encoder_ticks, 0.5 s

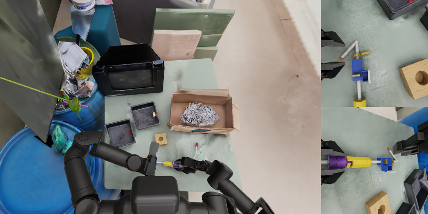R joints 19 -55 23 -125 -5 21 42, 235 -130 20, 9 70 -71, 99 -14 0, 26. L joints 106 149 63 -128 138 -5 86, 223 57 51, 12 16 -98, -21 -96 -18, 31. Camera 76 -7 1314, 38 -1 -92, 2 -100 2
2266,1425,2310,623,1994,2288,2523,26,3258,3748,2765,586,3618,1986,3027,31

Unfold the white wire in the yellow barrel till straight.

2266,1425,2310,623,1994,2288,2523,0,3306,3818,2687,523,3551,1340,3071,32
